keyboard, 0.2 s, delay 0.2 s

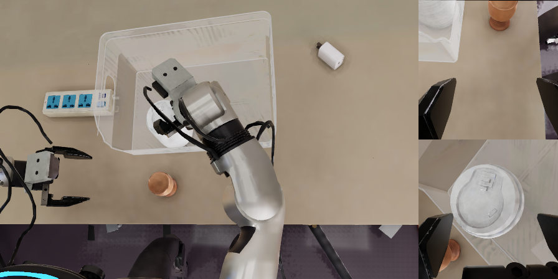R -200 601 225, -58 79 18, 68 36 64, 81. L -391 610 111, 70 71 2, 5 -1 -100, 81. Camera 705, -21 94 27, 98 22 0

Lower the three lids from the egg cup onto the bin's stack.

R> d29 s24 i11 j2
